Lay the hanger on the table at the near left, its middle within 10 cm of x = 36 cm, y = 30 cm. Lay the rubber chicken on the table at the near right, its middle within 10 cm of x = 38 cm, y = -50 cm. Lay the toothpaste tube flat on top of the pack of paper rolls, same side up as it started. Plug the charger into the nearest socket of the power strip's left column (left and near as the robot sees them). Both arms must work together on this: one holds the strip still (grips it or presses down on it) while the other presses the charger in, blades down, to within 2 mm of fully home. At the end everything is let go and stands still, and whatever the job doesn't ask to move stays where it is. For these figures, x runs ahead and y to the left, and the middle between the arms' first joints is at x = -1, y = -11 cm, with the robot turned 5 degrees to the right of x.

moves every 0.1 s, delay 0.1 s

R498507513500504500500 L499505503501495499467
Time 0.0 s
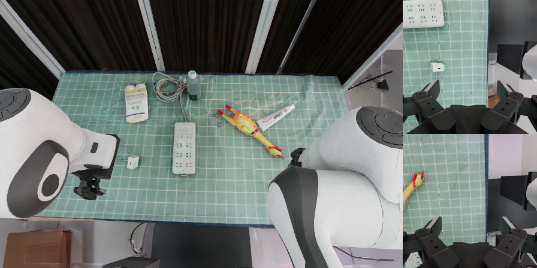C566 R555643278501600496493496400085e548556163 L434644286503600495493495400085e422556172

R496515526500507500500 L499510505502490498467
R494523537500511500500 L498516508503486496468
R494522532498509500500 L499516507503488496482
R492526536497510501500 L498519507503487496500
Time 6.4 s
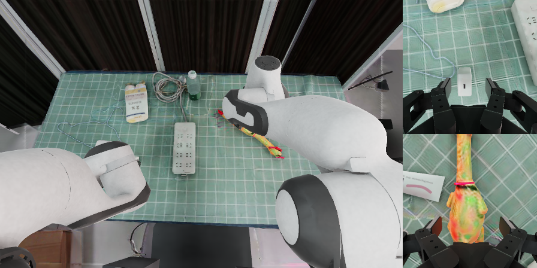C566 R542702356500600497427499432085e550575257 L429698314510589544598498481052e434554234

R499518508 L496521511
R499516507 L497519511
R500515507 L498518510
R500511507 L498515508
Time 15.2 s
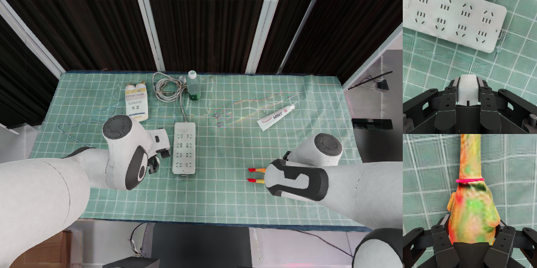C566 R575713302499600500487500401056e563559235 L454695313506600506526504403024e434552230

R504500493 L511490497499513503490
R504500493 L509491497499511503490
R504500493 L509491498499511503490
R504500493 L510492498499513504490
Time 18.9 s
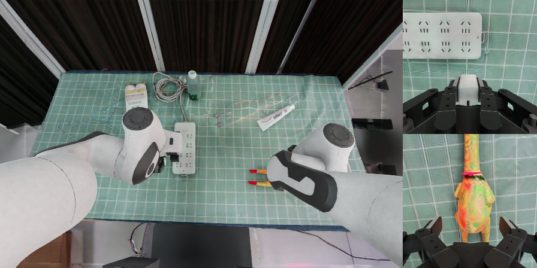C566 R572698302498600499488499401085e557553223 L461693311500600500499500400024e435552229

R445493533501495514500 L500499499
R443494537502495514500
R454497533501495512500 L500499499
R454499534501495512500
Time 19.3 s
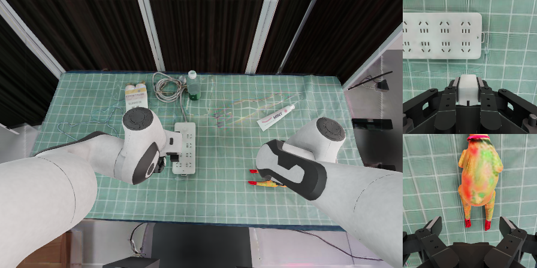C566 R560696306488599500490499400085e555553224 L461693311500600500499500400024e435552229

R452500535501495514500
R446500538501495515500
R453499535501496513500
R450499536501496513500
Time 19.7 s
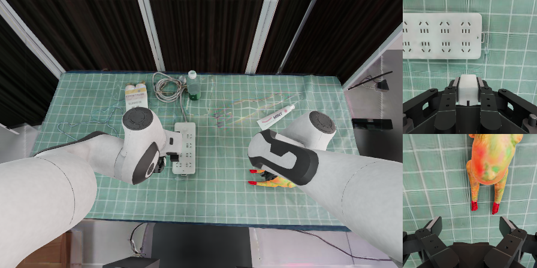C566 R550697311480598499493498400085e555555228 L461692311500600500499500400024e434552229

R447498536501496514500
R442497538502495516500
R450497533502495514500
R449497534502495514500
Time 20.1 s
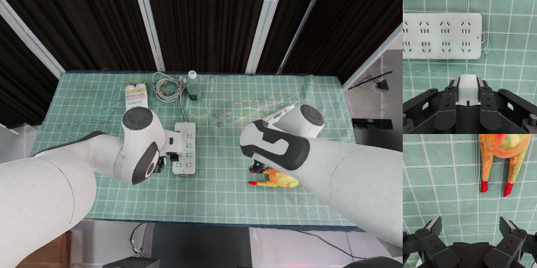C566 R540698317472596499495497400085e556557233 L461692312500600500499500400024e434552229

R446497535502495515500
R440496538502495517500
R448495534502496515500
R447495535502496515500
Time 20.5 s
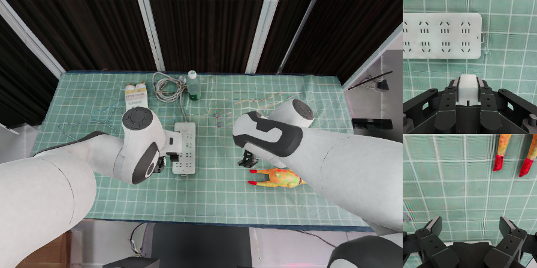C566 R530699322464593498498497400085e557560238 L461692311500600500499500400024e434552229

R444495535502496516500
R439494537502496517500
R447493533502496515500
R445493535503496515500
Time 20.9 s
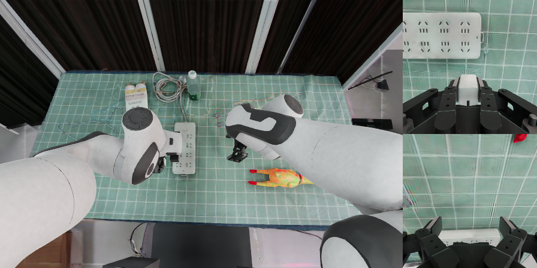C566 R521700326457590497500496400085e557563243 L461692311500600500499500400024e434552229

R443492536503496516500
R438491538503496518500
R446491533503496516500
R445491534503497516500
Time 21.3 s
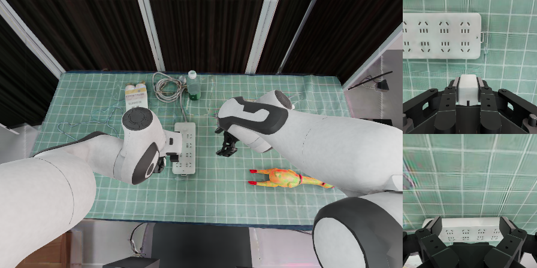C566 R509701333448586496503497400085e558568250 L461692311500600500499500400024e434552229

R443491535502497517500
R438490537502496518500
R447489534503497516500
R451492531503497515500 L515500502
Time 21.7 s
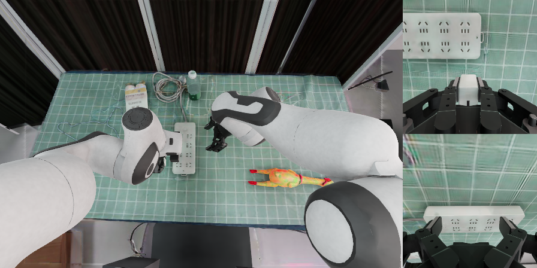C566 R498702338442581494505496400085e558574255 L461692311500600500499500400024e434552229

R455495527503498514500 L530500504
R458495525503498513500 L537500505
R460499522503499512500 L540504507
R463500520503499510500 L535510508
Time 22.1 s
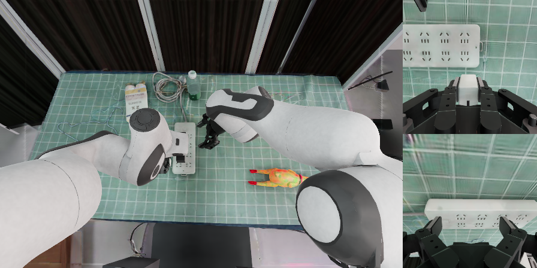C566 R491705341437578493507497400085e558579260 L467691311501600501499501400024e435552229

R467499519503500509500 L526514509
R470500519504500509500 L516521509
R473500519505500508500 L510525509
R475497520505501508500 L507525509
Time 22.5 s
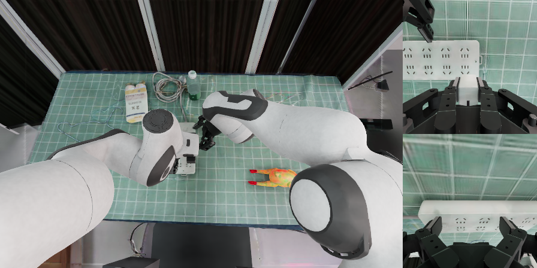C566 R488709341436576491508496400085e557583263 L473692311501600502498502400024e438553229

R477496520505501508500 L507524510
R477497519504501507500 L508523510
R478498518504501507500 L508521510
R478500518504501507500 L508518510
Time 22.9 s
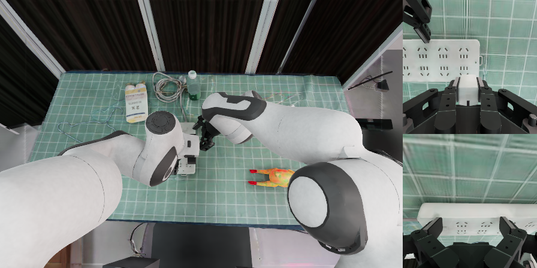C566 R487711341436576492509496400085e557585264 L473695310500600501500501400024e440554232

R479502517504501507500 L507515509
R479503517504501507500 L507513510
R480501516503501507500 L507511509
R480500516503501507500 L507511509
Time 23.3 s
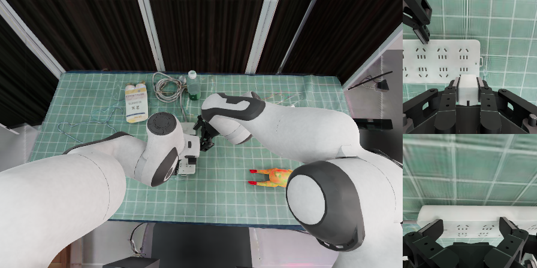C566 R486712342435576492508497400085e557586265 L473697311500600501500501400024e441554233

R480499516504501507500 L507511509
R480499516504501507500 L507511509
R480499516504501507500 L507511509
R480499516504501507500 L506511508
R480499516504501507500 L504510506
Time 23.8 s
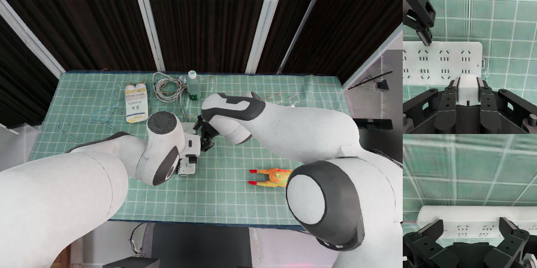C566 R486712342435576492508497400085e557586265 L474697312501600501500501400024e442555234

R480499516504501507500 L501507503
R480499516504501507500 L499503501
R480499516504501507500 L498499500
R480499516504501507500 L498496499
